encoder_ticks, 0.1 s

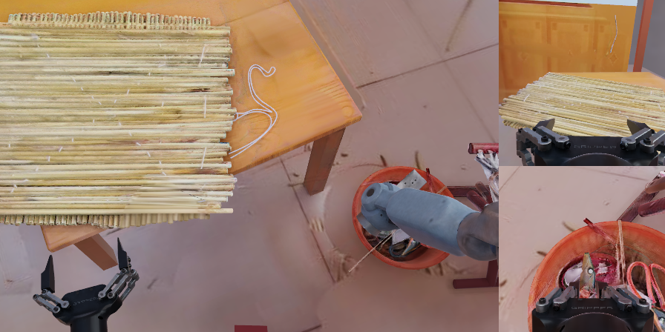R joints -30 60 -48 37 138 22 35, 407 -482 111, 22 -47 -86, -95 -31 -7, 24. L joints 95 -81 -34 -129 -11 15 5, 422 201 583, 95 -16 -26, -15 -99 3, 104. Camera 124 53 1385, 37 -16 -92, -39 -92 0
1706,2735,1502,2474,3616,2304,2446,24,3131,1132,1666,578,1927,2223,2107,104

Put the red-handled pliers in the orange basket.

1704,2759,1505,2426,3620,2288,2428,0,3131,1132,1666,578,1927,2223,2107,104
